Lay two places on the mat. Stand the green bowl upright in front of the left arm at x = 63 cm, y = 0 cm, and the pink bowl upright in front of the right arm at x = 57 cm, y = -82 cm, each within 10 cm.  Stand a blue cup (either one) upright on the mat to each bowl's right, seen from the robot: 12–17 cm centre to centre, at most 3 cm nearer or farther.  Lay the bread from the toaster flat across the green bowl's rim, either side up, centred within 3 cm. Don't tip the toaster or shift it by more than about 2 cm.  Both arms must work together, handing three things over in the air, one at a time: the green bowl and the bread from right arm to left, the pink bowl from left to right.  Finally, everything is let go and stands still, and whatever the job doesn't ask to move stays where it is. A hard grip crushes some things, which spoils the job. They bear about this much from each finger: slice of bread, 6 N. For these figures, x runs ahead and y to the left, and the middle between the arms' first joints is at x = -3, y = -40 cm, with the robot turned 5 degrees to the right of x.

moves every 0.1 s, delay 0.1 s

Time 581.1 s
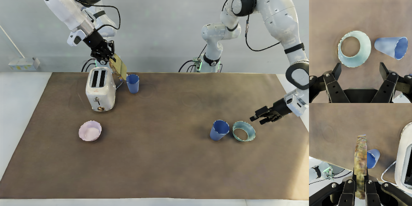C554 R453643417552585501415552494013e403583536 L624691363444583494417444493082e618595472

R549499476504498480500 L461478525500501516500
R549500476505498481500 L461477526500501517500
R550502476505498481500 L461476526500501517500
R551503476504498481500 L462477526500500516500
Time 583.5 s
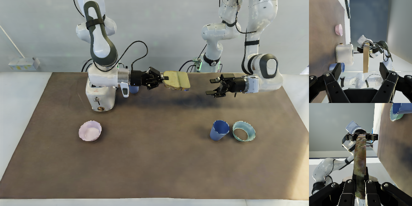C554 R516648393600507505493600498013e415585489 L558655389400498490502400501082e612585492

R521507495502497495500 L467487513501501504500
R522508495502497495500 L470489511
R522508495502497495500 L475492508
R522509495502497495500 L477494506
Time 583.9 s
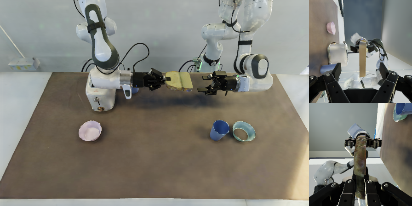C554 R518648392600504505496600499013e416586488 L550653391401494491506400501082e611585493

R519508495502497496500 L480496505
R517508496501497496500 L481497504
R514507497501497497500 L483497504
R513506498501497498500 L485497504
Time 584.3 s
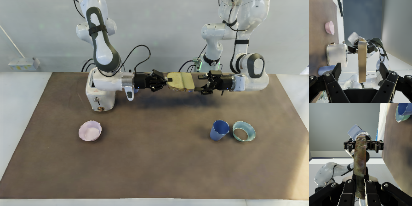C554 R520649392600502505498600499013e417587486 L545652391401494491506400501082e609585494

R513506498502497498500 L486497504
R513506498502497498500 L487497504
R512506498502497498500 L487497504
R508506497 L487496504
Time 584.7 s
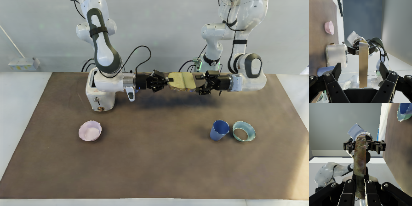C554 R522649392600500507500600499013e418588484 L542652391401494491506400501082e609585494

R504504497 L486496504
R500500498 L486496504
R498498500 L489496504
R497496501 L492496504
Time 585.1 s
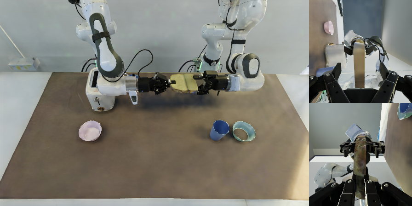C554 R523651390600499509501600500013e419589481 L540652391401494491506400501082e608585494

R498497502 L494496504
R498498503 L495496504
R499498504 L495497504
R499498504 L497498503
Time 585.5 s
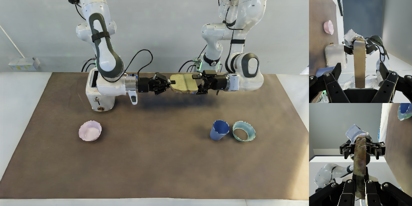C554 R523651390600499509501600500013e419589481 L539651391401495491505400502082e608585494

R498498503 L499499502
R498498503
R498499503
R498500503
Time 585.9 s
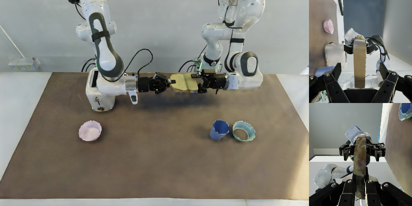C554 R523650390600499509501600500013e419589481 L538651392401495491505400500082e608584495

R498501502
R499502501
hold
hold
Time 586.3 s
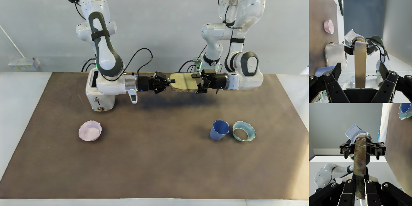C554 R523650391600499509501600500013e419589482 L538651392401495491505400500082e608584496

hold
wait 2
L500500500500501500460
L500500500500501500460
L500500500500501500460
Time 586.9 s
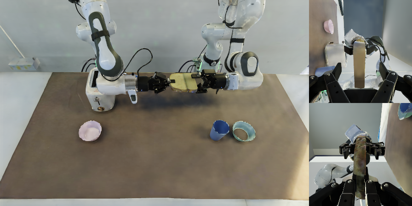C554 R523650391600500508500600500013e419589482 L538651392401495491505400500072e608584496

L500500500500501500460
L500500500500501500464
L500500500500501500473
L500500500500501500489
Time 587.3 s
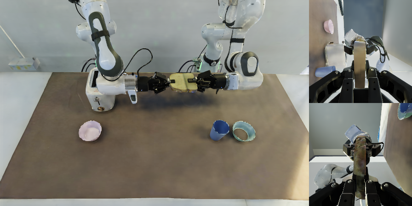C554 R523650391600500508500600500013e419589482 L538651392401495491505400500013e608584496

hold
hold
hold
hold
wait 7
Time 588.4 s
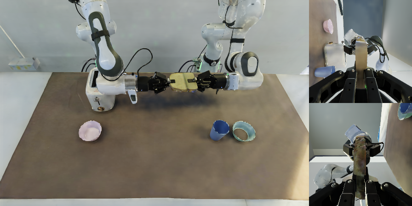C554 R523650391600500508500600500013e419589482 L538651392401495492505400500013e608584495

hold
hold
hold
hold
